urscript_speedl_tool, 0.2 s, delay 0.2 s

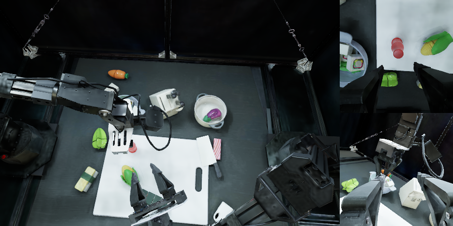R -54 586 119, -43 -21 88, 84 -45 31, 49. L -118 655 240, 8 100 0, 5 0 -100, 46. Camera 787, 2 90 44, 100 -2 0

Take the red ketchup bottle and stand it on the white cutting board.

speedl(in_tool([0.000, 0.000, 0.000, 0.00, 0.00, 0.00]), a=5) # right
rq_move(44) # right
speedl(in_tool([0.001, -0.004, 0.001, 0.00, 0.00, 0.00]), a=5) # left
rq_move(59) # left
